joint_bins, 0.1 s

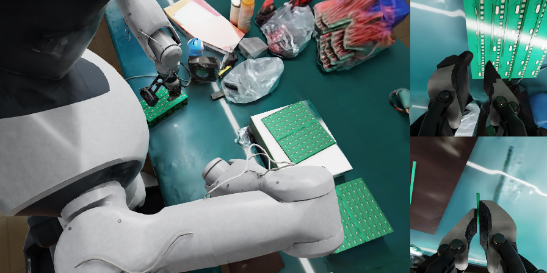R joints 18 -72 -65 -113 -118 -33 -2, 257 -162 52, 1 0 -100, -31 95 0, 2. L joints -25 -44 60 -115 119 -39 10, 293 268 118, 1 0 -100, -16 99 0, 10. Camera 105 -336 968, 22 40 -89, 88 -48 0

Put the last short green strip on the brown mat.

129 133 125 126 128 128 131 0 128 128 128 128 128 128 128 22
